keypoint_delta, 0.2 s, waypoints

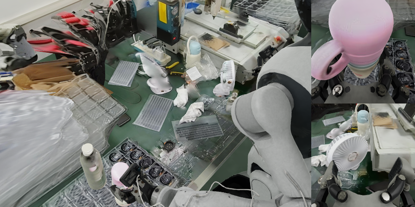R 456 879 1091, -69 25 68, 70 -1 71, 120. L -120 892 480, -82 28 50, 52 0 85, 75. Camera 1075, 0 72 69, 100 0 0

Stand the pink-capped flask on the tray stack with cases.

L500504498478501465521501534
